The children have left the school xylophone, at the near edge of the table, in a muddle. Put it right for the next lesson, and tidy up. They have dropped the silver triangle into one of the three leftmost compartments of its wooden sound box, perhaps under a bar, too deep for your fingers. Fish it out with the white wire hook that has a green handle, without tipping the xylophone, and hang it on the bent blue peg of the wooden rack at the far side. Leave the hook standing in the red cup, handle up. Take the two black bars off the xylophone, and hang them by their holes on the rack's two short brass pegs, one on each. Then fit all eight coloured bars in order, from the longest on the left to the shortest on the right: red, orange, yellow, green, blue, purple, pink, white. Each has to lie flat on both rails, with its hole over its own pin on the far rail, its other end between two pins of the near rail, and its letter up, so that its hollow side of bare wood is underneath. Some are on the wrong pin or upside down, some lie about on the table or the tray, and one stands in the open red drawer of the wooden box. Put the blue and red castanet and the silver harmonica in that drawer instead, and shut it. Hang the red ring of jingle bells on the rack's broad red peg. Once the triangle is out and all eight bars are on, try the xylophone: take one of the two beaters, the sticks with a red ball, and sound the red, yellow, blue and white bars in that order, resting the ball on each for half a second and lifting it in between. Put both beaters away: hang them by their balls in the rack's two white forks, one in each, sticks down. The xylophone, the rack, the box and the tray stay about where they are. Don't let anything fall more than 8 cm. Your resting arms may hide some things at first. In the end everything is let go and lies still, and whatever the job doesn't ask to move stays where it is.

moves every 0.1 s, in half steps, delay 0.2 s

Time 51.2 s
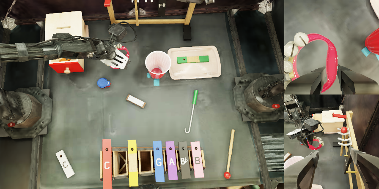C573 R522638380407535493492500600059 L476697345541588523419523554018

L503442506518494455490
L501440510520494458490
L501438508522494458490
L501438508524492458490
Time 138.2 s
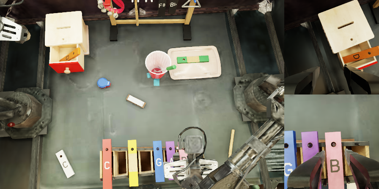C573 R530681255497587549600501506038 L395655351513590541404501528042

R501482490 L510508501498514504500
R500466482 L522520500497526506500
R496452476492496499500 L532528499495538506500
R492446475486490501500 L536536497495542506500
R480462500476482494506 L538538498493544507500
R469474527471478487506 L540538498493544507500
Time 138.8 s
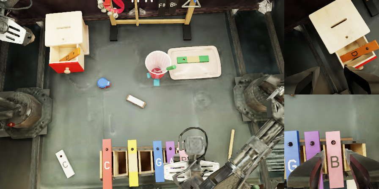C573 R530677254498587548600500505038 L399658351516591537410498544042

R460484546467478485508 L541536496495544508500
R459490556469478485505 L539536496495544506500
R461494553469476491507 L539536496495544506496
R463494549469476493505 L537536495493542505500
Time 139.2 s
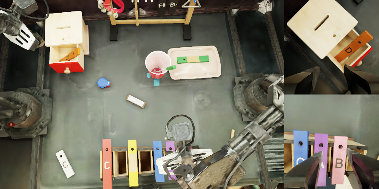C573 R525673258500594534598493520046 L406665351521593529426496567042

R463494549468476497508 L539538496493544507500
R463494551470476499506 L539536496493544507500
R461492551469476505506 L539534496495544506500
R461492549471476507500 L539532496495542506500
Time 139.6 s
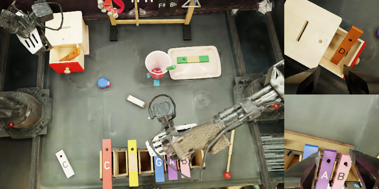C573 R518674268502598517593492536055 L412671351523595520447495585039

R459492548473478512500 L540530498495544506500
R459492548473476514500 L540528498495544506500
R459490548474476516500 L540522502498540504500
R459490550476476518500 L538520502498538504500
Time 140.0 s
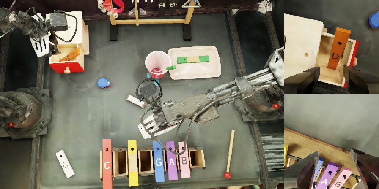C573 R512674278498600501586501550059 L418678350522597509473497596039

R459490550480478522500 L526510502500524500500
R459490548482478524500 L514500501500510498500
R457488550483478527500 L508494503
R457490550485478527500 L506492503
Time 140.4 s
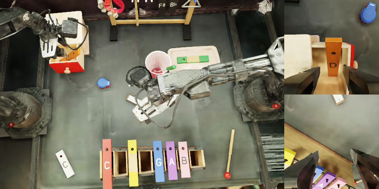C573 R505674288490599488577516562059 L423682349520598503492499600039

R457490552489480529500 L506492503
R455488550491480531500 L504492502
R455488550493480531500 L504492502
R455490552495480532500 L502494500
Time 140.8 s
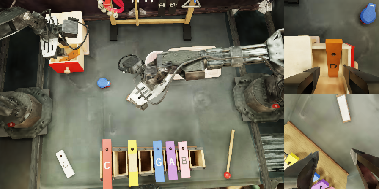C573 R498674297478595479564531570059 L423682350521598502493499600039

R455492554499480532500
R455496552501482532500
R455498554503482532500
R455498554505482533500
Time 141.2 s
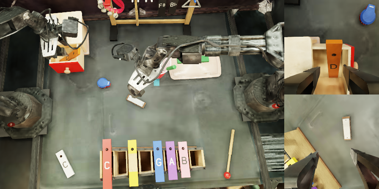C573 R491673307464590474548542578059 L423682350521598503493499600039

R455500556507484533500
R455498556511486533500
R455496556513486533500
R455496556515486532500
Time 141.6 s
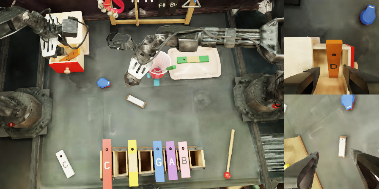C573 R484673317451583473529545584059 L423681350522598503493499600039

R455496556517488532500
R452492560519490532500
R450488560521490532500
R448486561523490532500
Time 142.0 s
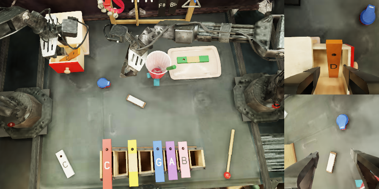C573 R478674327440576476513539591059 L423681350522598503493499600039

R448482561525490532500
R448482559527492531500
R462480543518498522500
R464480537516498520500
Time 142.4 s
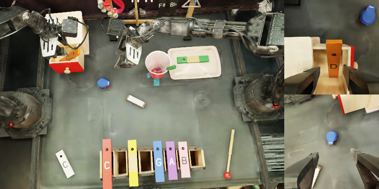C573 R471675337430569481500526597059 L423681350522598503493499600039

R467482535518496520500
R466480537518498520500
R473480532513500515500
R475478528511500513500
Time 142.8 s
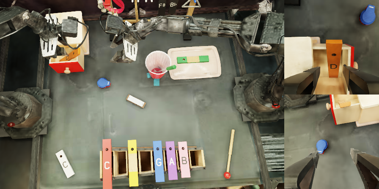C573 R466675343425565486495515599059 L423681350522598503493499600039

R478480524511500511500
R478480522511500513500
R478480522511500511500
R478480522509502511500
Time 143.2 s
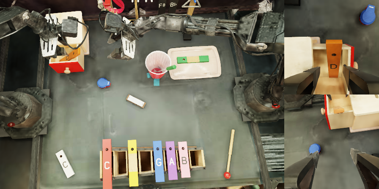C573 R464675347422562489493508599059 L423681350522598503493499600039

R480480522509500511500
R482480520509500511500
R485480515505502509500
R489480511503502508500
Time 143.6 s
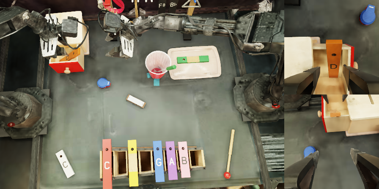C573 R462675349420560492491502600059 L423681350522598503493499600039

R489480507501502506500
R491482507501502506500
R491482505
R491484505
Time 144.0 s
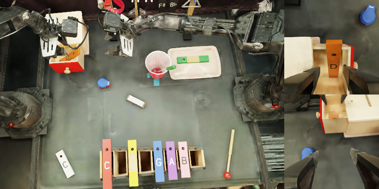C573 R461675350420559493491501600059 L423681350522598503493499600039

R496488504
R498492502
R500496502
hold
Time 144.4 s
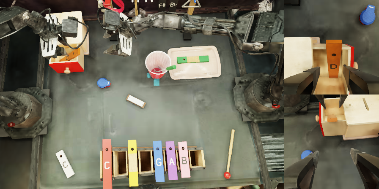C573 R460673351418557493492501600059 L423681350522598503493499600039

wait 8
L502516498
L504526496498498502500
L503528494
L501530494
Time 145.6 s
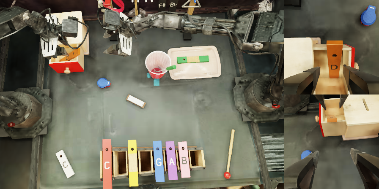C573 R460673351418557493492500600059 L424682350522597504493498600039

L499530494
L499530494
L499522494
L498522496
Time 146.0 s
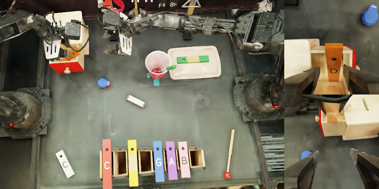C573 R460673351418557493492500600059 L425686350522598503493498600039

L498522496
L498524496
L499524494
L499520494
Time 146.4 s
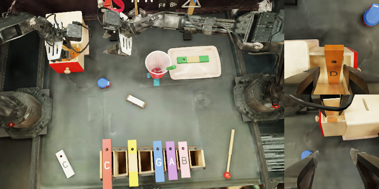C573 R460673351418557493492500600059 L425688350522598503493498600039

L497514494
L497510494
L496510496
L494510495
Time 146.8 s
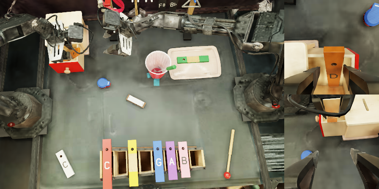C573 R460673351418557493492500600059 L426689350522598503493498600039

L494508495
L496508496
L498504498
hold
L498502500498500500461
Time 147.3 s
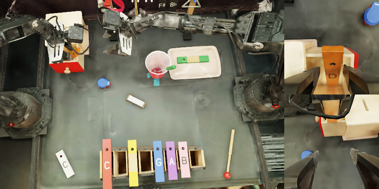C573 R460673351418557493492500600059 L425690349521598502493499600039

L498500500498500500461
L498500500498500500473
L498500500500500500473
L500500500500500500473
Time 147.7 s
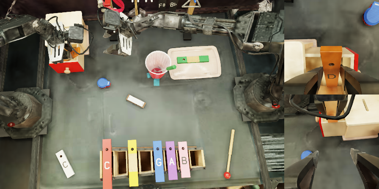C573 R460673351418557493492500600059 L425690349521598502492500600028

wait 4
R506498476500502496500 L506474501
R512498455499506494500 L512450499
R516496437499506492500 L520424506
R517500423499504490500 L524414506
R519500425499506490500 L526410506504502496490
R520502432501506490500 L526408506504502496490
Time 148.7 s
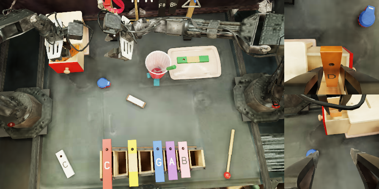C573 R462671345420560496497502600059 L426684348520598500491502600028

R520502438503506490500 L525406510513498491490
R518502439503504490500 L525402510520496484490
R514504455503502492500 L521420510520496484490
R514504453503502492500 L517434510514490483490
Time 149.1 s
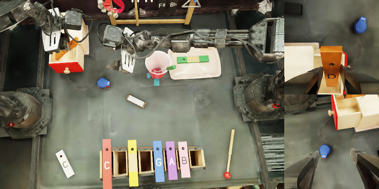C573 R466670334423564499502504600059 L429670349522598502491500600028

R519506448501506492500 L517442510510484483490
R520504436501506490500 L522442502504476480490
R521506428503504490500 L527444494500472480490
R521506430503502488500 L536456477494474481490
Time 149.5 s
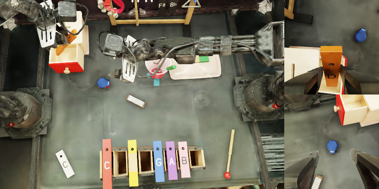C573 R468669325425566502507505600059 L432661350529595509482497598028

R522506434503502488500 L544468460490480483490
R522504436503504488500 L549476448485484485490
R520504434503506490500 L549482446483484486490
R520504434503506490500 L545486444481484490490
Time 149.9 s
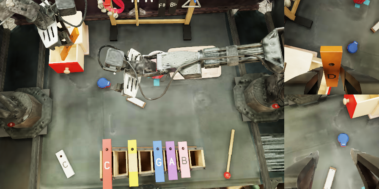C573 R472668313429571504511505599059 L437657345536593508466506594028

R518502433503506490500 L543486444481486490490
R516498433501504490500 L544488442481488492490
R514494435501504492500 L544490442480488494490
R514492435501506494500 L542490442478488496490
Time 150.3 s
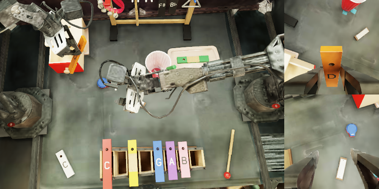C573 R476669302434575507517505598059 L445656335540592499456520588028

R512492435501506494500 L542492442478488498490
R512492433503506492500 L542490442478488498490
R512496435503506492500 L542488442480488498490
R512500433501506490500 L542488442480488500490
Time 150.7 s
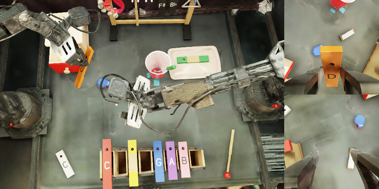C573 R479667291438578509521505598059 L451656324541591489448533579028

R512506433501506490500 L542486442480488500490
R514506433501506490500 L540486441478488502490
R514506431503506490500 L538486439478488502490
R514506433503506490500 L538486439480488504490
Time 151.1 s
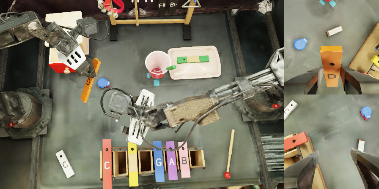C573 R482664280443581511526506596059 L457656314540589480440542568028

R512508433503508490500 L538486437479488506490
R512506433503508490500 L536486437479488506490
R512506433501506490500 L534488437479488506490
R514504433501506492500 L532488437481488508490
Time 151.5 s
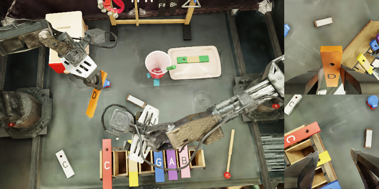C573 R486663269448584513531505595059 L462656303538588470432548555028

R514504433501508492500 L534488435481490510490
R516506431503508490500 L532492435481488512490
R517506429501508490500 L530494436479486514490
R514506431501508490500 L528498436480486516490
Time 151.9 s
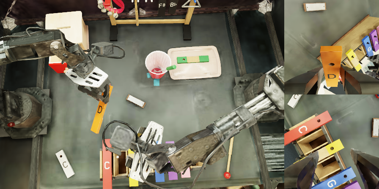C573 R489662258453587515536504593059 L467657291533586462423548542028

R514504431501506492500 L528500436480486516490
R516506433501508492500 L526506434482486520490
R518506431501508492500 L524510436482486522490
R510506455503504494500 L522514436482484524490
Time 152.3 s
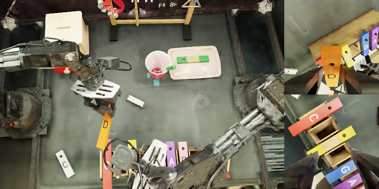C573 R492661246458590516541503591059 L471659280526585454413541527028

R504508476 L520516438484484525490
R497508492 L518518437485484527490
R496510498 L516520439487484527490
R496510500 L512510459493490515490
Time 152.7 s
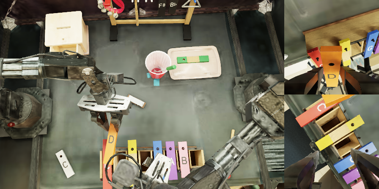C573 R494661239461591516543502590059 L474664270516583447404527512028

R496510500 L509506465493492513490
R496508500 L511504465493490513490
L511506465495490516490
L509500471495494510490
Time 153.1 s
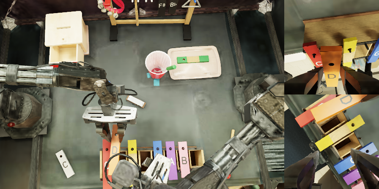C573 R494662239462591517543501590059 L475669263509582443401513503028

L506498474497496506490
L508496479497494506490
L506494478497496506490
L508494479498496504490
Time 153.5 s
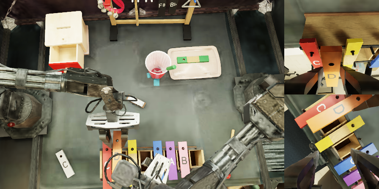C573 R494662239462591518543501590059 L476671258504581441400504498028

L506494480498496504490
L506494478498496504490
L506492482
L505490488
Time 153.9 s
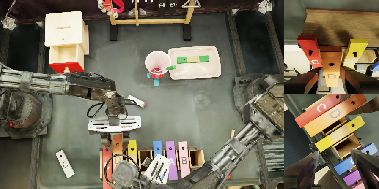C573 R494662239462591518543501590059 L476673256501580440400498495028

L505486492
L505486492
L505486494
L505486494
L504486496
L502490496
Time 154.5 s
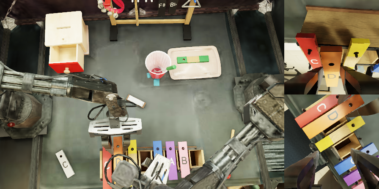C573 R494662239461591518543501590059 L476673254501580440400497494028

L502492498
L500492500
L500492500
L500494500
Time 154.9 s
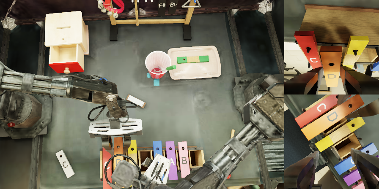C573 R494662239461591518543501590059 L477673254501580440400497494028

hold
hold
hold
hold
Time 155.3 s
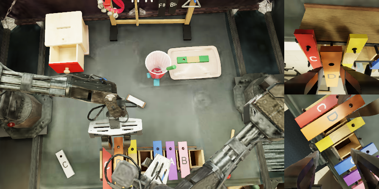C573 R494662239461591518543501590059 L477672254502580440400498494028

L498506500
L494510499
L494514501
L494520499
L494524501
L494524501
L494528501
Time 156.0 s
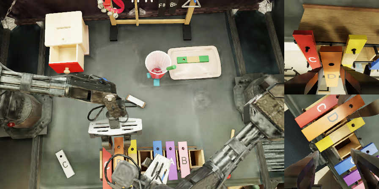C573 R494662239461591518543501590059 L477673254504580440400499493028

L496532500
L496534500
L496536500
L494532501
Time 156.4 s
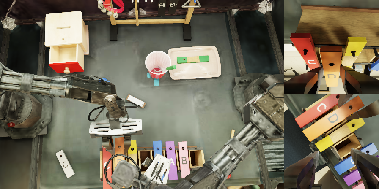C573 R494662239461591518543501590059 L477674254504580440400500493028

L492526501499502506490
L494522501
L492522499
L494520501
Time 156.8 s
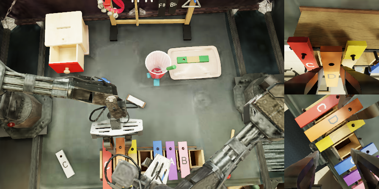C573 R494662239461591518543501590059 L478676254504579439400500493028

L494522501
L494520501
L492518499
L494520501
